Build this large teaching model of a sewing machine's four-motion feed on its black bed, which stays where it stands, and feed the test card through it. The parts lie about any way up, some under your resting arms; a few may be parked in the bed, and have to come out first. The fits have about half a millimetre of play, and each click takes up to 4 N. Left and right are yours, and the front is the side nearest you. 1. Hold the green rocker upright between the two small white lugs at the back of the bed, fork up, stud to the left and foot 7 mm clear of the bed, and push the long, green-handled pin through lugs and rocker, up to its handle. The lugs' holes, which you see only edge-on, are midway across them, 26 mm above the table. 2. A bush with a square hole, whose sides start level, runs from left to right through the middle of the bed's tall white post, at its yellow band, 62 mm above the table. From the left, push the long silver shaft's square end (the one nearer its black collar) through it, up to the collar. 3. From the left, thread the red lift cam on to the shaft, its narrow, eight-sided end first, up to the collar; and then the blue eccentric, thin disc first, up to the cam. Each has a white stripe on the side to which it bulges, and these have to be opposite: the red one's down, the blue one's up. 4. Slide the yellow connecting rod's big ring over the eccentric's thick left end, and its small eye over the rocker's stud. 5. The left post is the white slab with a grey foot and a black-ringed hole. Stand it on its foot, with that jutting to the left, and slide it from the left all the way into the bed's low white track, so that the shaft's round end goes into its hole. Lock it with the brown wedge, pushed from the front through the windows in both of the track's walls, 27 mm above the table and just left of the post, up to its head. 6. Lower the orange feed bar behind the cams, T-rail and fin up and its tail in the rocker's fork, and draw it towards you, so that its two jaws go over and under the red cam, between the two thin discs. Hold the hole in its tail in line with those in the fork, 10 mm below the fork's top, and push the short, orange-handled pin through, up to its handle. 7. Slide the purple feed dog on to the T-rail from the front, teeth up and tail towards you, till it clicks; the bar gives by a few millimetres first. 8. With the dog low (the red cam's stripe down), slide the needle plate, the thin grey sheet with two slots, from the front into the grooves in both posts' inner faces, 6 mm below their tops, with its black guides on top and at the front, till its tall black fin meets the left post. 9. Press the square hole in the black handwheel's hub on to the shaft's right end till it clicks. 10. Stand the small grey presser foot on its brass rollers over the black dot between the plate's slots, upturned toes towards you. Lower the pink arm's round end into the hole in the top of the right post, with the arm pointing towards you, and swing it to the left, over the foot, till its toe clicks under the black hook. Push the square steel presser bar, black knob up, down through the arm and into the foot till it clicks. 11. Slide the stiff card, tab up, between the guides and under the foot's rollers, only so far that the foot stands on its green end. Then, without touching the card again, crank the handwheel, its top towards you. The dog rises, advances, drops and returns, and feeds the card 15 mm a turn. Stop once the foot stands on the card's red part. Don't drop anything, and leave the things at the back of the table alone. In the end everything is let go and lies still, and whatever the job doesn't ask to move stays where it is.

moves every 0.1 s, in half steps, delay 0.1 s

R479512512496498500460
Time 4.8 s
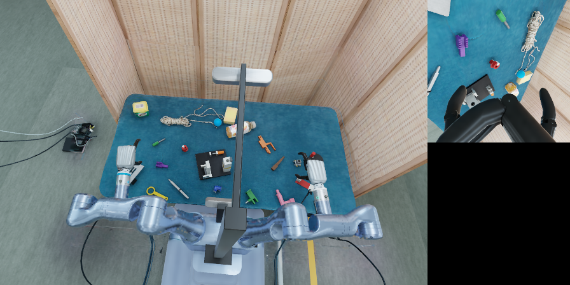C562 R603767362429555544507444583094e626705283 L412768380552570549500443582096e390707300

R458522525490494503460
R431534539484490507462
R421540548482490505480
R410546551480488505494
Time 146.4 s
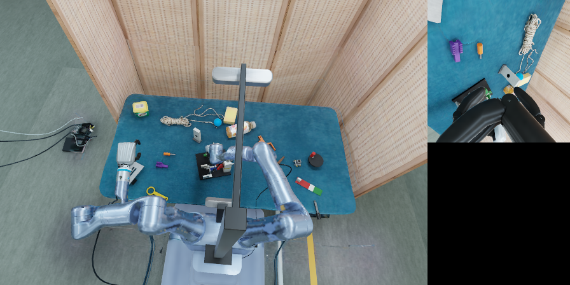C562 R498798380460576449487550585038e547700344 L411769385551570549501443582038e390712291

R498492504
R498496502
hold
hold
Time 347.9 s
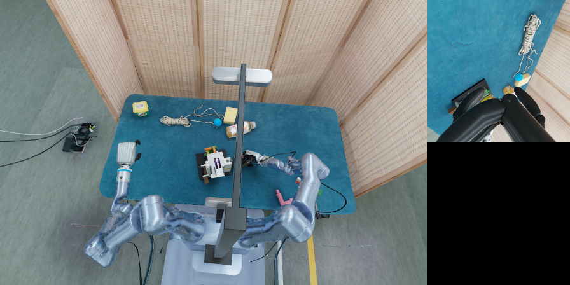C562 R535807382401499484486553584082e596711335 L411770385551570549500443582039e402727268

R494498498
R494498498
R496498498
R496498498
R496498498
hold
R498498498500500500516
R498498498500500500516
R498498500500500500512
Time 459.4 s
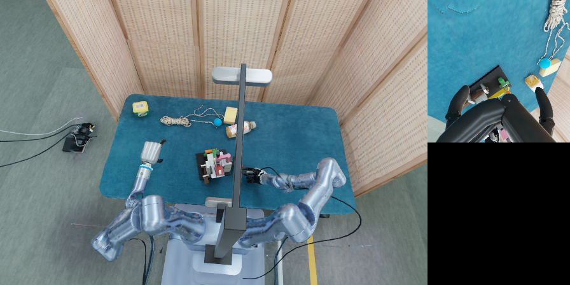C562 R539805371415492553523584550089e607707327 L437780387554577532519451585087e404733273

R491508535
R491500539
R491496537
R493488535
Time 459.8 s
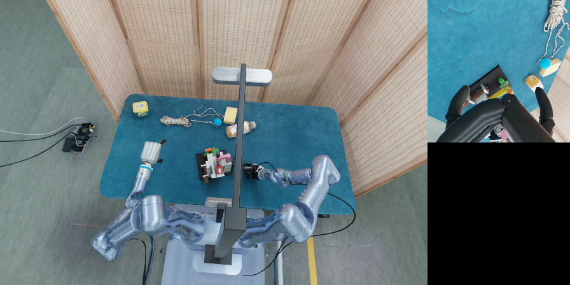C562 R537806378415492553523584550089e604707330 L437780387554577532519451585087e404733273

R494482533
R496474528
R498470524
R499466516
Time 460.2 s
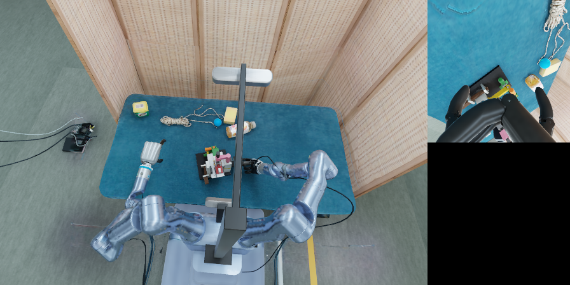C562 R536802383415491553523584550089e601703333 L437780387554577532519451585088e404733273

R499464510
R498478506
R498492502
hold
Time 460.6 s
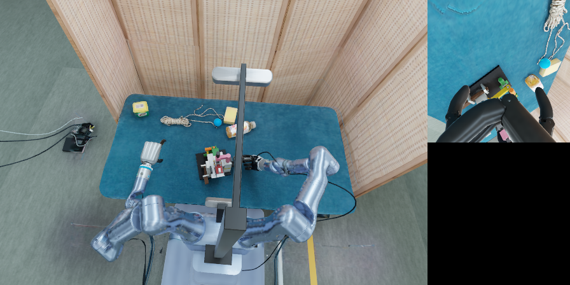C562 R536797385415491553523584550089e599698334 L437780387554577532519451585088e404733273

hold
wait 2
R504508500
R506518498
R514514499
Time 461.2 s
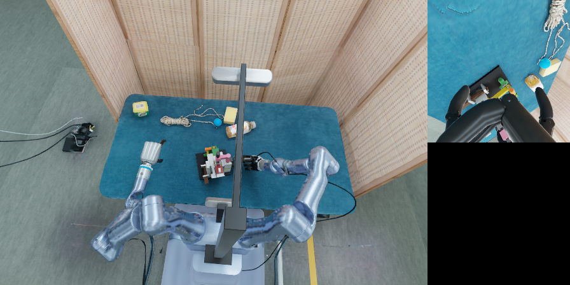C562 R536798385415491553523584550089e600698334 L437780387554577532519451585088e404733273

R520504502
R525500506
R523500506
R518500505
